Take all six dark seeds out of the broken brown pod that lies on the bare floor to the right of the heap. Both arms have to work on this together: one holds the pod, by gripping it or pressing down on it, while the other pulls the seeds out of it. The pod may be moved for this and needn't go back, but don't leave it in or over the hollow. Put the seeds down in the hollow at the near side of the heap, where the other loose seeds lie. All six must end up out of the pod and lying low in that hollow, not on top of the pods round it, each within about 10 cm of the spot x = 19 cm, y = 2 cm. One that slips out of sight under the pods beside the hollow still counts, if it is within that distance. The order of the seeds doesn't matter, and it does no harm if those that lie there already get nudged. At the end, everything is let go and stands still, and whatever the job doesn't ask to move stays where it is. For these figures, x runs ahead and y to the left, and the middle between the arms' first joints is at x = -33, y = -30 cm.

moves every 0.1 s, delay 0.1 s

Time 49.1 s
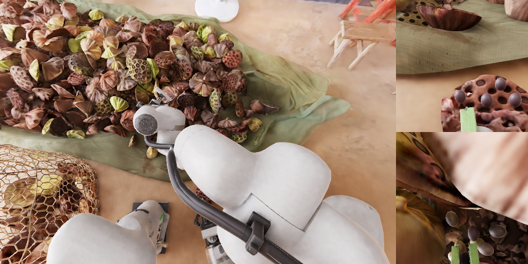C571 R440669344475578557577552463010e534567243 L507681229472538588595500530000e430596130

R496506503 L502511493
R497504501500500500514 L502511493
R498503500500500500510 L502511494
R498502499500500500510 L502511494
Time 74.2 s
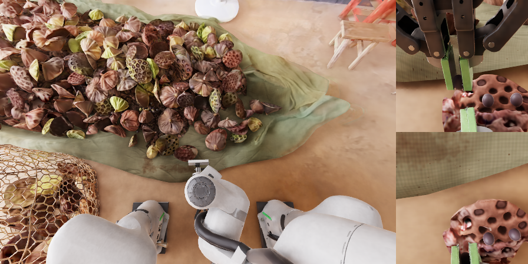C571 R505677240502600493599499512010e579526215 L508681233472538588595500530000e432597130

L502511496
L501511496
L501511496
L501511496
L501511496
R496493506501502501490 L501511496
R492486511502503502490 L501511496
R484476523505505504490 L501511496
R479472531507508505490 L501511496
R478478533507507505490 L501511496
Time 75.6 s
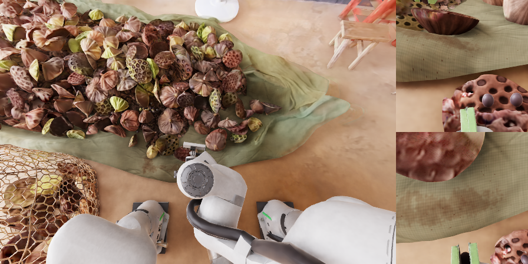C571 R492663259490599507599510496010e581525216 L508681233472538588595500530000e432597130

R480499530505506504490 L501511496
R479499530505506504490 L501511496
R480499529505505504490 L501511496
R479499530505505504490 L501511496
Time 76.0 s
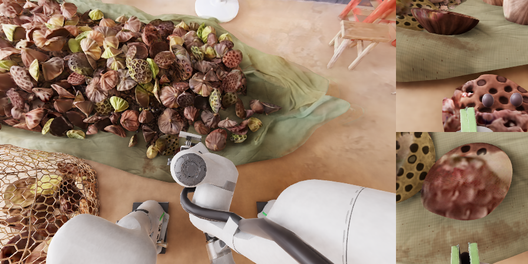C571 R485662272486598515598516489010e576527221 L508681233472538588595500530000e432597130

R479499531505505504490 L501511496
R480499530505505504490 L501511496
R479499529505505504490 L501511496
R479499529505505504490 L501511496
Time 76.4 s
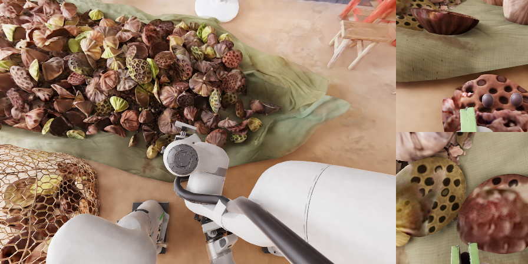C571 R477661285482596523596522482010e570530225 L508681233472538588595500530000e432597130

R479499529504506504490 L501511496
R479499530504506504490 L501511496
R479498530505505504490 L501511496
R479499529505505504490 L501511496
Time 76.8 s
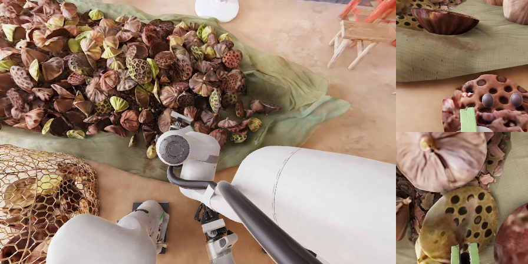C571 R469660297479593531593529476010e563534229 L508681233472538588595500530000e432597130

R479499529505505504490 L501511496
R479499530505505504490 L501511496
R479499530505505504490 L501511496
R479499529505505504490 L501511496
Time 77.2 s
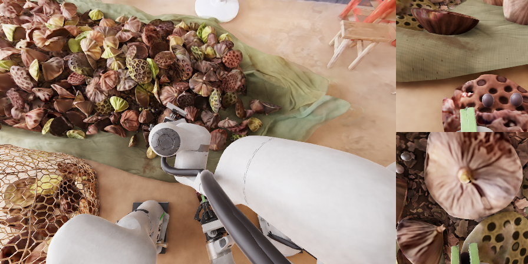C571 R462659309477589539589536471010e556539232 L508681233472538588595500530000e432597130

R479498530505506504490 L501511496
R479499529505506504490 L501511496
R478499529505505504490 L501511496
R479499530505505504490 L501511496
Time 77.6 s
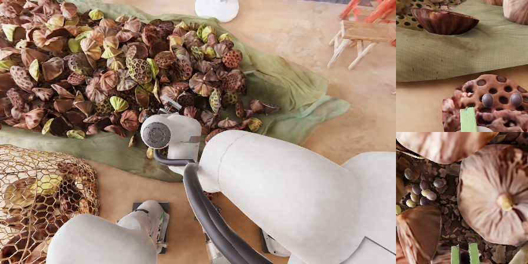C571 R454657322475585547584543466010e548545234 L508681233472538588595500530000e432597130

R479499531505505504490 L501511496
R479503530505505504490 L501511496
R479507529505505504490 L501511496
R483515525503503502490 L501511496
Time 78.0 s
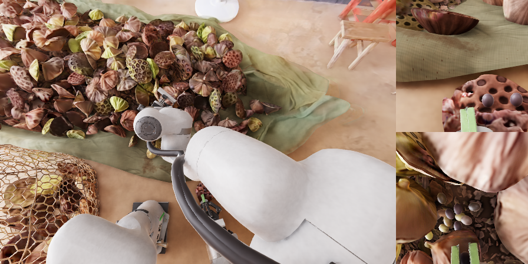C571 R446657334475580555578550463010e541553237 L508681233472538588595500530000e432597130

R486518520 L501511496
R491515515 L501511496
R493512511 L501511496
R494511507 L501511496
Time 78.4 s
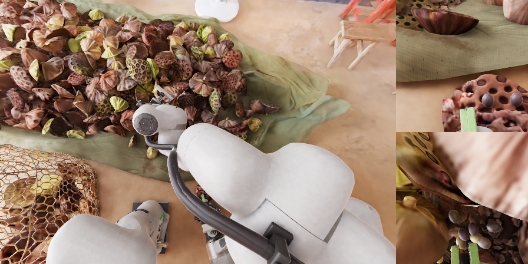C571 R442663343475578557577552463010e536562241 L508681233472538588595500530000e432597130

R494512505 L501511496
R495510506 L501511496
R496508505 L501511496
R496505502 L501511496
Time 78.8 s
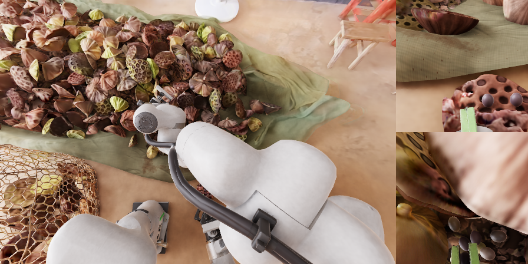C571 R441667345475578557577552463010e535565244 L508681233472538588595500530000e432597130

R496506501 L501511496
R497506502 L501511496
R497508504 L501511496
R496506503 L501511496
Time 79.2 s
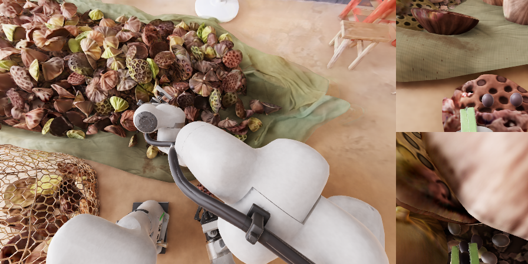C571 R440669346475578557577551463010e534567245 L508681233472538588595500530000e432597130

R496504501500500501514 L501511496
R497503500500500500510 L501511496
R499503500500500500510 L501511496
R499502500 L501511496
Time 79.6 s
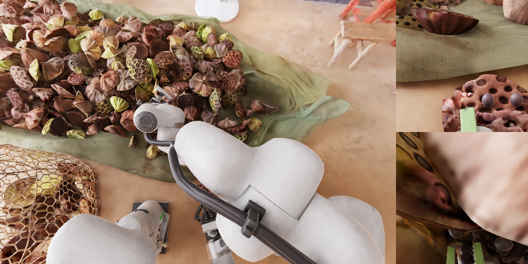C571 R440670347475578557577552463019e534569245 L508681233472538588595500530000e432597130

L501511496
R498502499 L501511496
R498502499 L501511496
R499501500 L501511496
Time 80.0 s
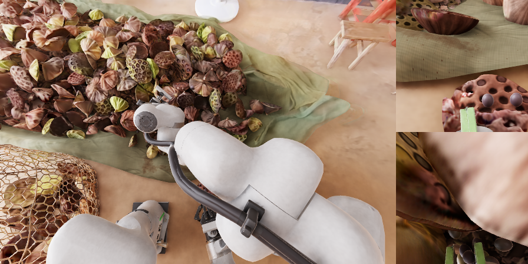C571 R440670347475578557577552463020e534569245 L508681233472538588595500530000e432597130

L501511496
L501511496
L501511496
L501511496
L501511496
L501511496
L501511496
R502493494 L501511496
R505486489 L501511496
R512473478 L501511496
